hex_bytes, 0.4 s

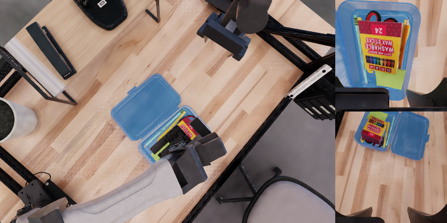R 152 606 227, -29 84 -45, -83 1 56, 74. L -1 657 -107, -3 100 2, 67 4 -74, 74. Camera 723, 1 100 6, 100 -1 0

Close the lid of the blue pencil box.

8008008008008008000008616D67567FF841805000
